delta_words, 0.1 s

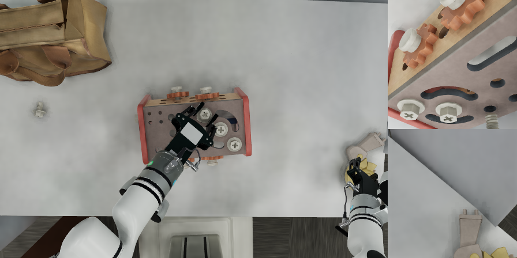R 417 765 -201, 43 85 31, 71 -11 -69, 50. L 22 654 -55, 47 69 55, -76 0 65, 31. Camera 858, 0 99 -13, 100 0 0

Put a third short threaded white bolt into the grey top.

R right 0 tipaway 0 open 1 L right 1 down 1 away 1 tipaway 1 close 13
